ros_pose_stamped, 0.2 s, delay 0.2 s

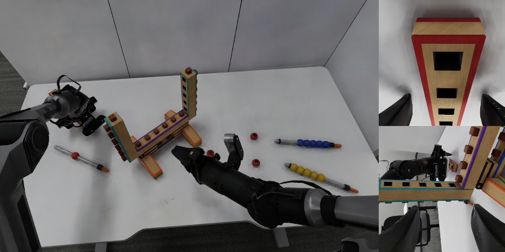R 245 17 190, 64 70 -31, -8 -34 -94, 46. L 504 380 16, 36 35 -86, -70 71 0, 61. Camera -3 8 704, 54 -2 -84, -5 -100 -1
right_pose: {position: {x: 0.2446, y: 0.0173, z: 0.1898}, orientation: {x: -0.777, y: 0.229, z: -0.257, w: 0.527}}
right_gripper: {position: 0.0464}
left_pose: {position: {x: 0.5035, y: 0.3804, z: 0.0161}, orientation: {x: -0.367, y: 0.892, z: 0.098, w: 0.244}}
left_gripper: {position: 0.0615}

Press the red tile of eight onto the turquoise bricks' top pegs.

right_pose: {position: {x: 0.2448, y: 0.0173, z: 0.1899}, orientation: {x: -0.777, y: 0.229, z: -0.257, w: 0.527}}
left_pose: {position: {x: 0.5034, y: 0.3826, z: 0.0162}, orientation: {x: -0.368, y: 0.892, z: 0.099, w: 0.244}}
left_gripper: {position: 0.0000}
